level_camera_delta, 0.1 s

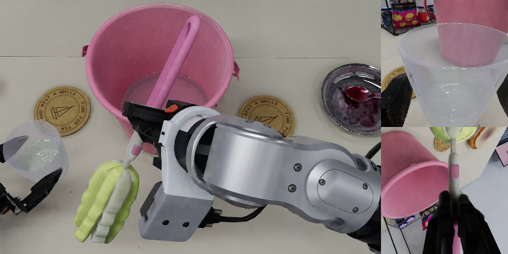R -43 404 191, -49 71 50, -84 -54 -5, 2. L -226 604 233, 67 10 74, 74 -1 -67, 75. Camera 693, 0 91 42, 100 0 0

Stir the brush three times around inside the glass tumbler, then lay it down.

R508528497482517509498 L492494506501499500459
